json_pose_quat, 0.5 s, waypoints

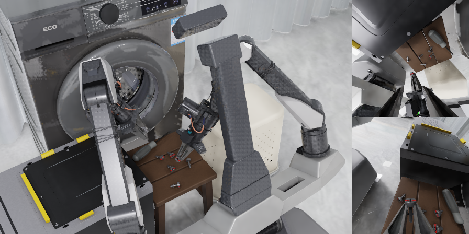R 231 3 376, 8 56 -83, 97 15 19, 4. L 295 101 496, -36 -47 -80, 79 -61 -1, 28. Camera -581 575 1467, 61 -42 -67, -56 -83 0
{"right": {"position": [0.231, 0.003, 0.376], "rotation": [0.153, -0.602, -0.743, -0.251], "gripper": 0.004}, "left": {"position": [0.295, 0.101, 0.496], "rotation": [0.136, 0.851, 0.422, -0.282], "gripper": 0.028}}

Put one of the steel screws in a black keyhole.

{"right": {"position": [0.240, 0.032, 0.415], "rotation": [0.121, -0.741, -0.552, -0.363], "gripper": 0.000}, "left": {"position": [0.294, 0.100, 0.495], "rotation": [0.135, 0.851, 0.422, -0.282]}}
